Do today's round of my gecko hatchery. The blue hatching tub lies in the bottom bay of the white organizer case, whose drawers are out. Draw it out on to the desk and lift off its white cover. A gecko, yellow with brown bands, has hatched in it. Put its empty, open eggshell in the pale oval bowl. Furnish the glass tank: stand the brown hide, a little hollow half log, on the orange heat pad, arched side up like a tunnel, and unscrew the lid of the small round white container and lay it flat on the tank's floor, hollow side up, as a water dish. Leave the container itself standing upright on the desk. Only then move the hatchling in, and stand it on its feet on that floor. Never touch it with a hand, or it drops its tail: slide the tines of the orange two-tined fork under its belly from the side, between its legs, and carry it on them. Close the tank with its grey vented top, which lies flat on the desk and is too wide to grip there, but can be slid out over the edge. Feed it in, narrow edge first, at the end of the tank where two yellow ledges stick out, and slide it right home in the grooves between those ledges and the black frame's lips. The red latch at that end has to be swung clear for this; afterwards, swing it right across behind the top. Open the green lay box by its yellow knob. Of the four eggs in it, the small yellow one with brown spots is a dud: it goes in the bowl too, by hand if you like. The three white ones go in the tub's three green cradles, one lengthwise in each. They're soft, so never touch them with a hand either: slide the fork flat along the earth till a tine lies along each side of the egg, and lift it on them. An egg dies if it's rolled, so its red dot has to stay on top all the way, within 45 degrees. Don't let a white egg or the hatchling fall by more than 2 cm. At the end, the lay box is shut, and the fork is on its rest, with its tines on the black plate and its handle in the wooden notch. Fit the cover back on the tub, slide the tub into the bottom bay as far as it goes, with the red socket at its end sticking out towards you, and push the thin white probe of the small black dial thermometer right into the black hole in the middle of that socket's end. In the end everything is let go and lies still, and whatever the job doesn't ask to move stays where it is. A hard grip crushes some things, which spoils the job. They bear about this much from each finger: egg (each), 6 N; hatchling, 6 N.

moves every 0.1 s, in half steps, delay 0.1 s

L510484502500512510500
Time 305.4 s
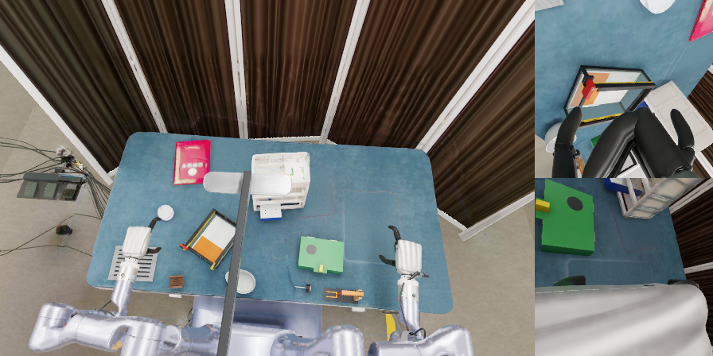C563 R605775329451565558520444580096e612712245 L408790339561570536502453588094e376717265

L520466505501524520500
L539466512503530524500
L553476514503530526500
L567488515503528522500
L569494519503524518500
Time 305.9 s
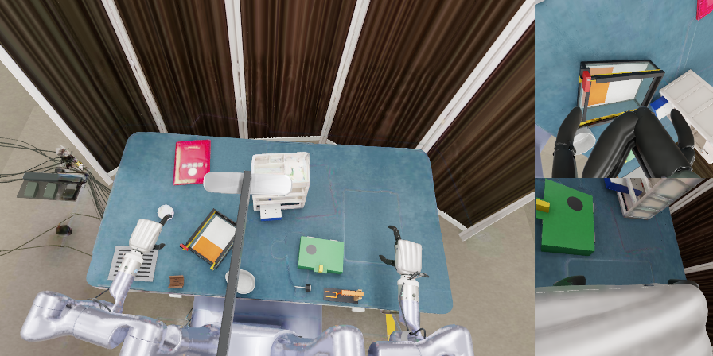C563 R605775329451565558520444580096e612712245 L419784342553581524532455583094e376710271

L559498515501520514500
L559502515501518512500
L563508517503518514500
L573510517501518512500
L547506510500512506500
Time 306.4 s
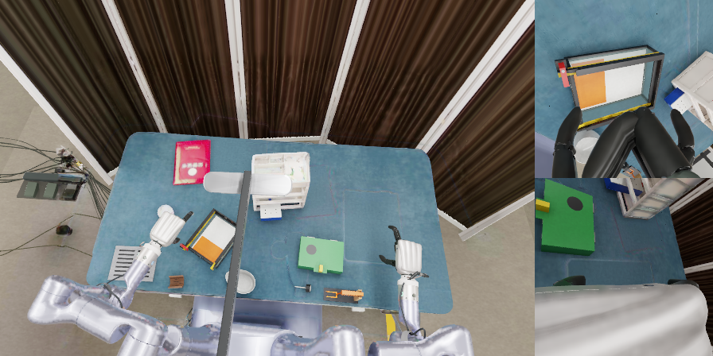C563 R605775329451565558520444580096e612712245 L435785346544588517551459576094e380709279

L546506508500512506500
L559514513501514512500
L577514514501518512500
L550508508500512506500
L548510508500510506500
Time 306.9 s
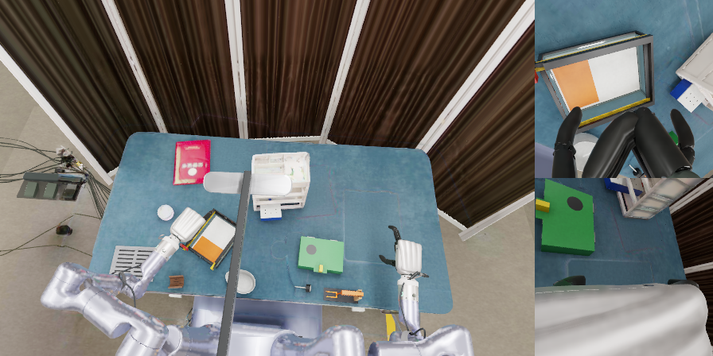C563 R605775329451565558520444580096e612712245 L448787348539591513563463569094e384711287

L559518513501514512500
L575518513501518512500
L547510510500510506500
L546512508500510506500
L557520513501514512500
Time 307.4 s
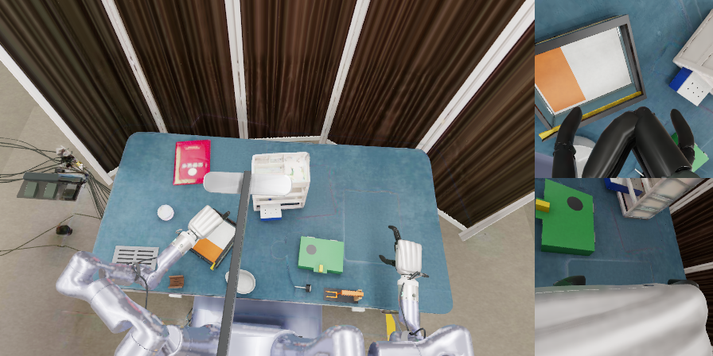C563 R605775329451565558520444580096e612712245 L460791352531595510573469561094e390713295

L573522513501518512500
L548514508500510506500
L548516506500510506500
L557522511501514512500
L573522513501518514500
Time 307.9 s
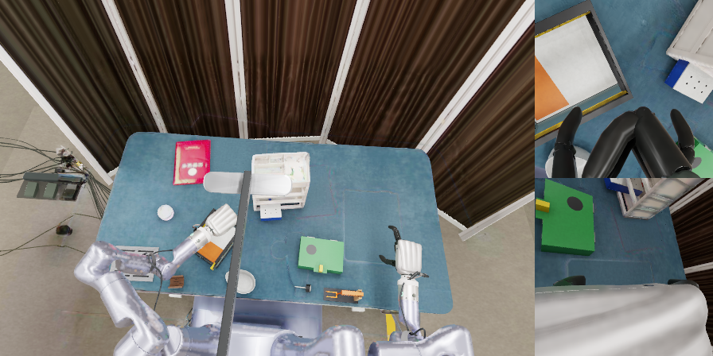C563 R605775329451565558520444580096e612712245 L475796354523597508582477551094e399716302

L548514508500512508500
L546516506500512508500
L555526511501514512500
L571528511501518514500
L546518506500512508500
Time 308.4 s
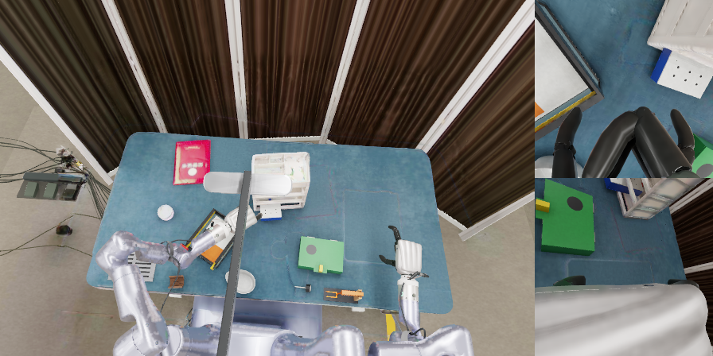C563 R605775329451565558520444580096e612712245 L489802357513599506590486540094e410717309

L546520506500514508500
L555530511503518514500
L564532509503520516500
L554532509501520516500
L545530510501520516500
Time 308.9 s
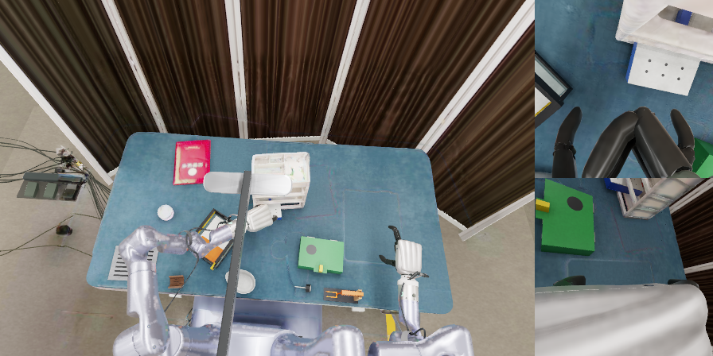C563 R605775329451565558520444580096e612712245 L501809360503600505596495527094e423719313

L533526511503518514500
L526524505503514512500
L514514503502508508500
L510512502502508506500
L506514508502510508500
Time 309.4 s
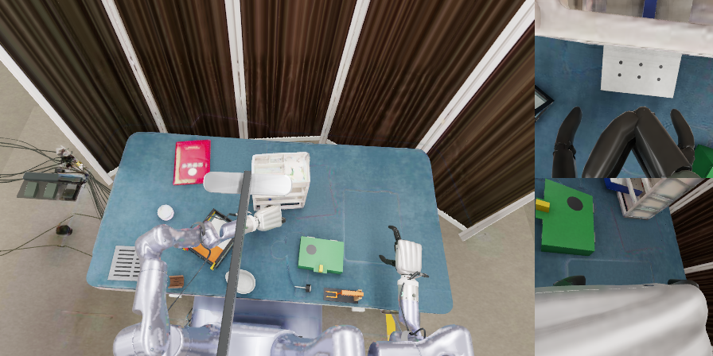C563 R605775329451565558520444580096e612712245 L507814362496600507599503517094e433720314

L508516506502510508500
L508512506502510508500
L508512504500508506500
L508510508504508506500
L508510506502508506500
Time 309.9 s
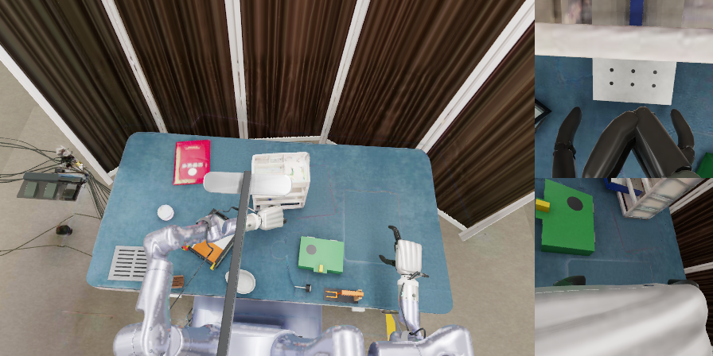C563 R605775329451565558520444580096e612712245 L508817364490599508599509510094e438720315

L506508502500506504500
L504502502502504502500
hold
hold
hold
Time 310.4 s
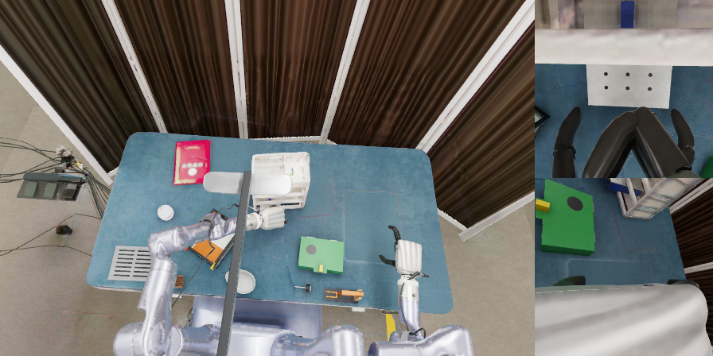C563 R605775329451565558520444580096e612712245 L509818364489599508599511508094e442721314

L502508508
L503516518500502500500
L503516518
L503512514
L501510512
L501510514
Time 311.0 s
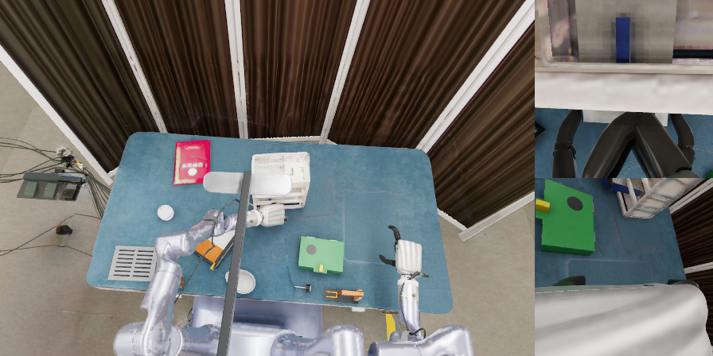C563 R605775329451565558520444580096e612712245 L509821369489599508599511507094e445725313

L500506506502502502460
L502504500502502502460
L502502498498500500460
L500502498500500500460
L500502498500500500460
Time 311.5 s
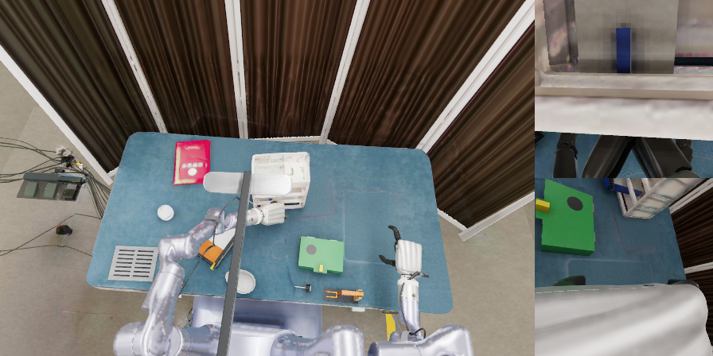C563 R605775329451565558520444580096e612712245 L509822370488599509599511506084e446727312

L497500488
L497498480
L500498464
L500498456
L502498452
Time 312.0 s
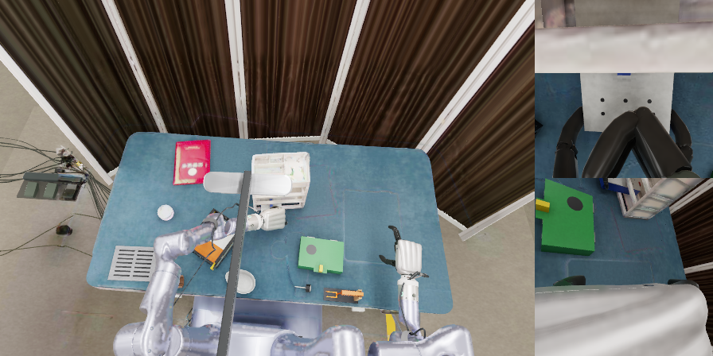C563 R605775329451565558520444580096e612712245 L510822362488599510599512505084e442725313

L500496454
L502496456
L502496458
L502496458
L502496456
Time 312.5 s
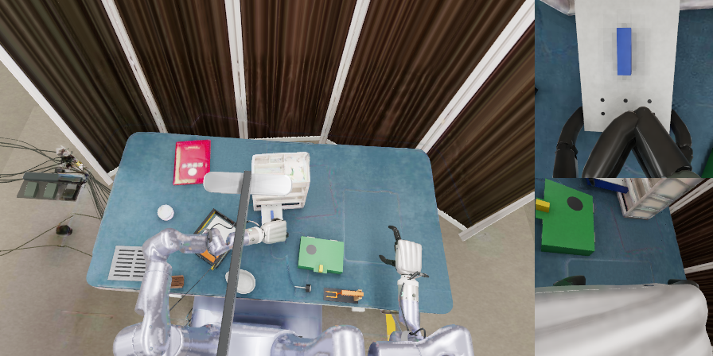C563 R605775329451565558520444580096e612712245 L511822350487599510599512505084e435725313

L502496460
L503496470
L501496478
L501496488
L502496492
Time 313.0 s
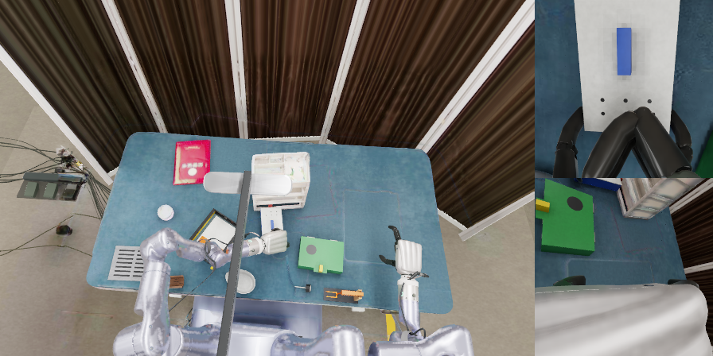C563 R605775329451565558520444580096e612712245 L511822341488599507599511506084e433724313

L502496492
L503496488
L504496490
L504496490
L504496490
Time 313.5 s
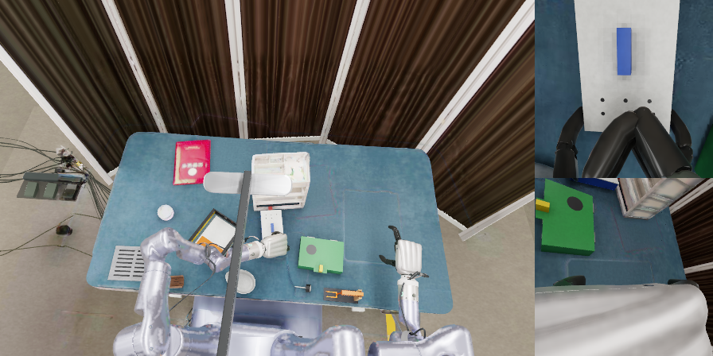C563 R605775329451565558520444580096e612712245 L511822338488599508599511507084e434724314

L502496494
L502496498
L502496502
L502496504
L502498504
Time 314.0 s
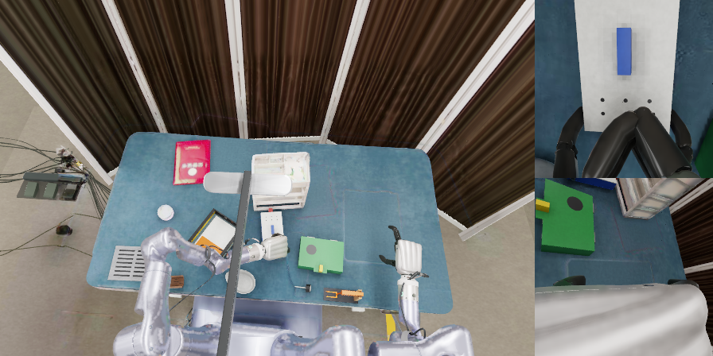C563 R605775329451565558520444580096e612712245 L511821337488599508599511507084e435724314

L502498504
L500496504
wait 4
L508500500500486500490
L514500499500470500490
L520504489498464498490
L518506489498464498490
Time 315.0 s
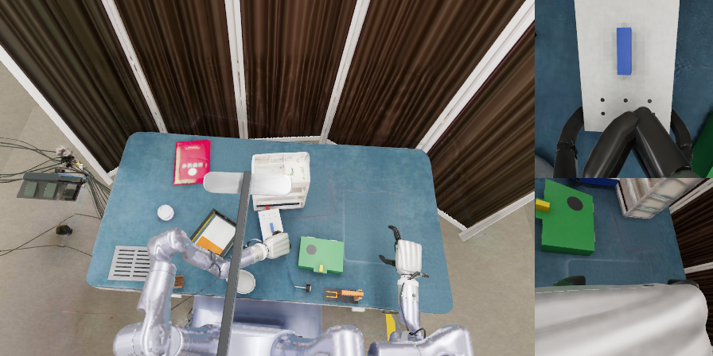C563 R605775329451565558520444580096e612712245 L513821339487599507596511524084e442725313

L518506493498464500490
L516508497498464500490
L516508499498464498490
L514510499498464500490
L514510499500464500490
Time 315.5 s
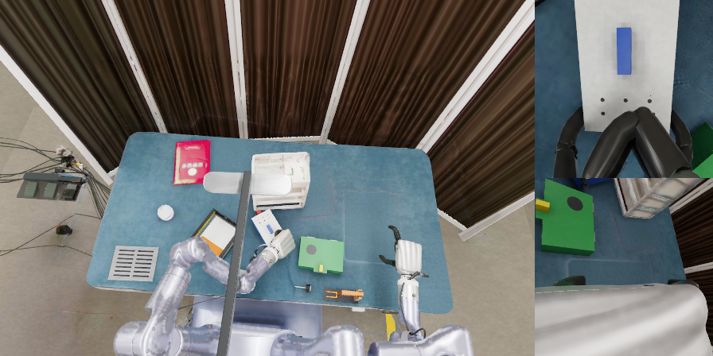C563 R605775329451565558520444580096e612712245 L516822340485599502583511555084e455730308

L514510501500464500490
L508516496498480500490
L504518492e525500487
L500512494498500500514e516494495
L502502500500502502514
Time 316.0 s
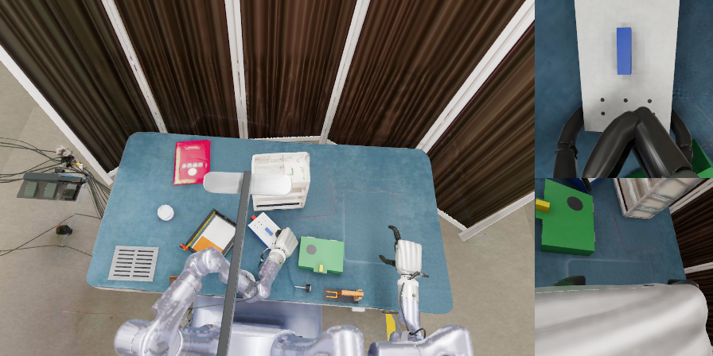C563 R605775329451565558520444580096e612712245 L518824340486599499573511567084e463734303

L502502500500500500510
hold
L500504496
L500504496
L500502498
L500476498
L500450498
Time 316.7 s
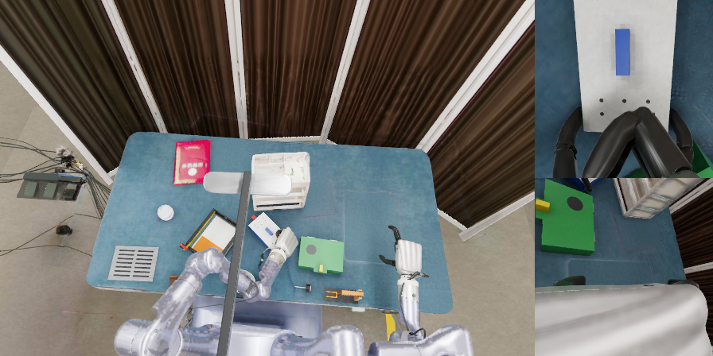C563 R605775329451565558520444580096e612712245 L518823339485599499573512567088e462732305

L497436512498496492460
L491440518493492484460
L474458533489488476466
L464472542485488473484e425466533
L470486533491492484495e453476520
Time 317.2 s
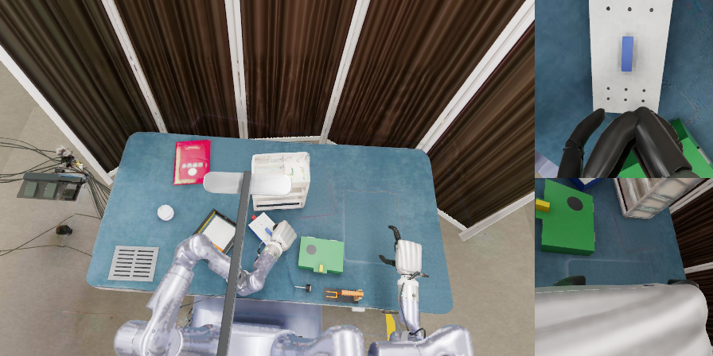C563 R605775329451565558520444580096e612712245 L515811343503599489570506571033e453725311

L473492529495494488500
L479498523491494484500
L471496529491492486500
L479496525493494488500
L485502517494496490500
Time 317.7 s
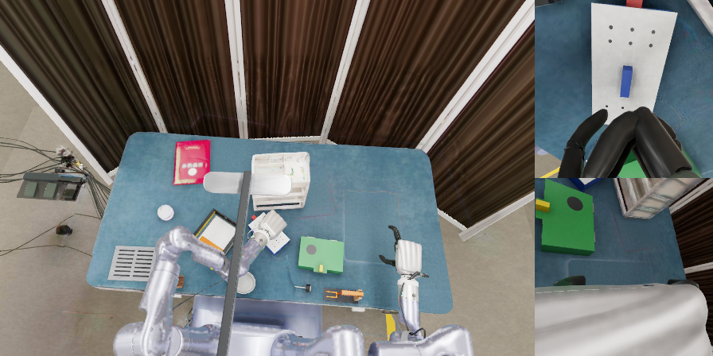C563 R605775329451565558520444580096e612712245 L510810349515598484567502575033e442722314

L489508513494496490500
L489508513496496490500
L490508510496496492500
L490508510496494492500
L490508510496494492500
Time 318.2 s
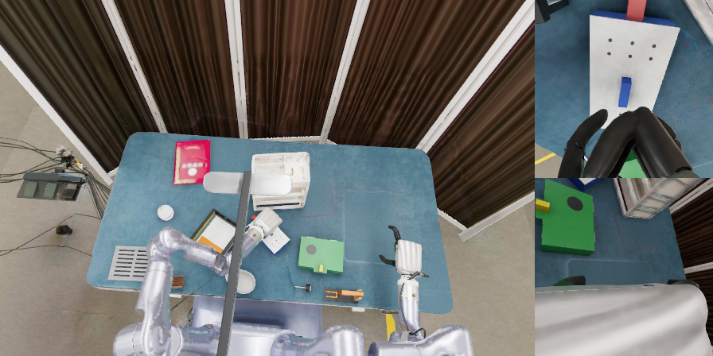C563 R605775329451565558520444580096e612712245 L508812352524595479564501577033e436724314

L492506506
hold
hold
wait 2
L502520498500502500500
L504542496498504500500
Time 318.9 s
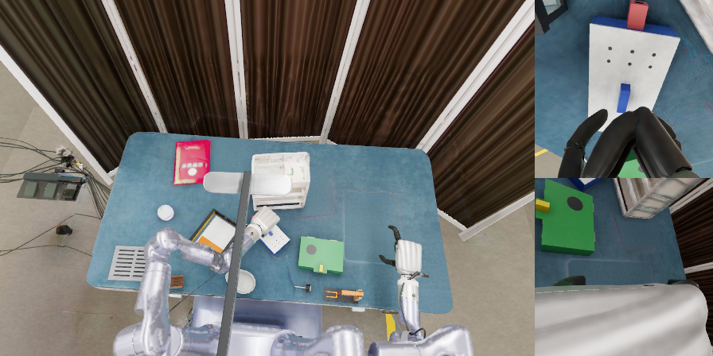C563 R605775329451565558520444580096e612712245 L507814353526594479563500578033e434726313

L502544492
L500532494
L500516498500502500468
L500506498500502500468
L500502498500500500493
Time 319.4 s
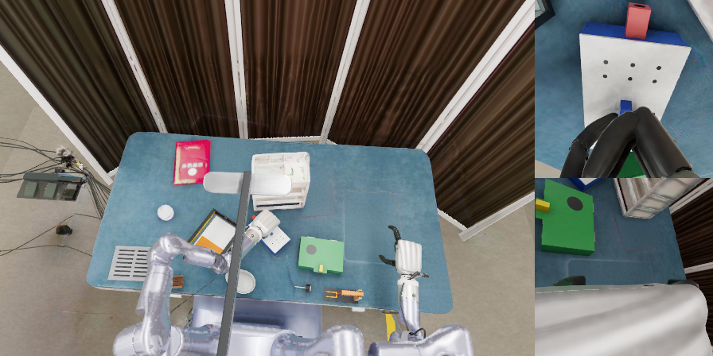C563 R605775329451565558520444580096e612712245 L507820352525594478565501576010e435730311

L500502498500500500493
L500500498500500500493
L500482500
L502462500
L502450506
L498452508
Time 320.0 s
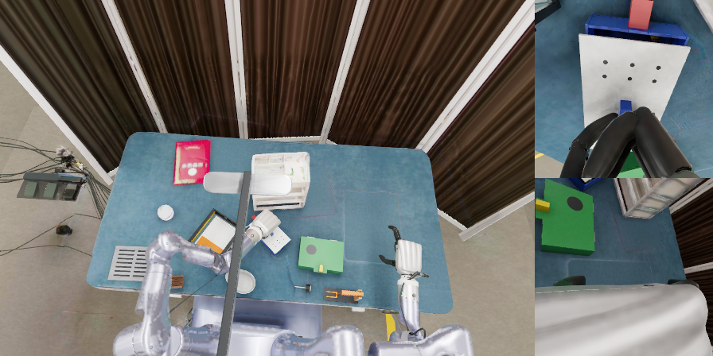C563 R605775329451565558520444580096e612712245 L508815351525594477565501576010e434727312

L498470506
L498488506
L500496504
L500498502
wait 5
L478480495510494508493
L453460488519488513493
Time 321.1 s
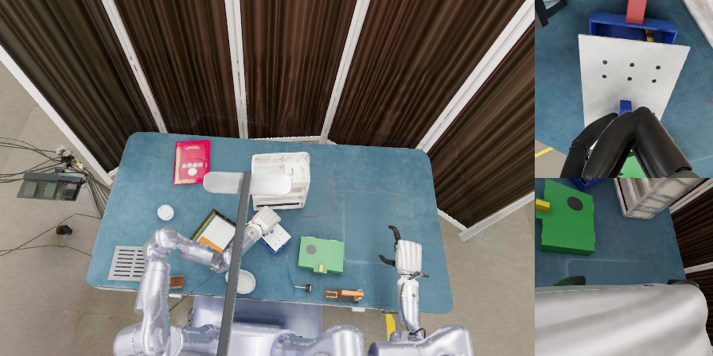C563 R605775329451565558520444580096e612712245 L506810352524595481563500577010e433723314

L442460491517486513493
L436466501515488511493
L434468505515488511493
L433470513512488509493
L435472521512490507493
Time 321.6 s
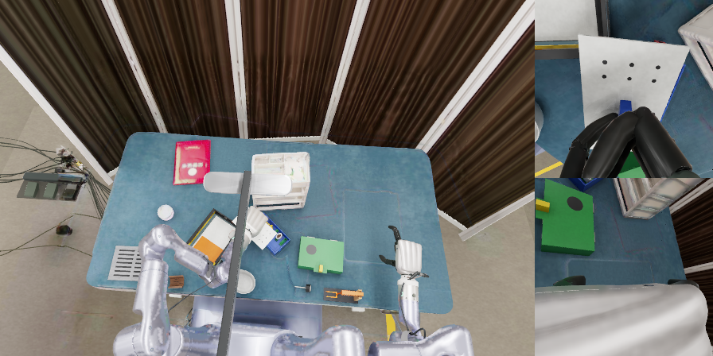C563 R605775329451565558520444580096e612712245 L491801351515599496555495583010e430719314

L433474527512490509493
L437476533508490506493
L442476539506492504493
L442478541506492504493
L448484546504492502493
